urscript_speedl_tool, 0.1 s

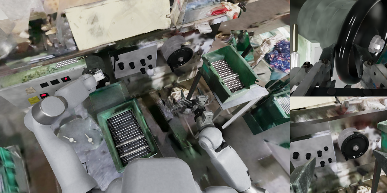R 233 917 505, -16 24 96, 99 0 17, 88. L -350 1108 721, -16 72 67, 41 67 -62, 27. Camera 1129, 0 89 45, 100 0 0

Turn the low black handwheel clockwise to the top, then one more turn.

speedl(in_tool([0.000, 0.000, 0.000, 0.00, 0.00, 0.00]), a=5) # right
rq_move(0) # right
speedl(in_tool([0.024, -0.005, -0.004, 0.02, -0.01, 0.41]), a=5) # left
rq_move(194) # left
